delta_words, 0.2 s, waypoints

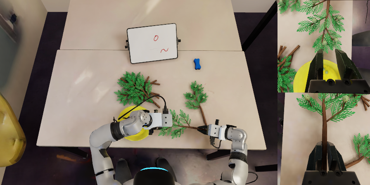R 277 936 216, -78 55 29, 18 -25 95, 9. L 85 854 220, 52 85 12, 0 14 -99, 22. Camera 1008, -1 92 40, 100 1 0

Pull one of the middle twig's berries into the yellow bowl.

R right 1 down 1 near 2 ccw 1 close 5 L away 2 tipaway 0 open 1
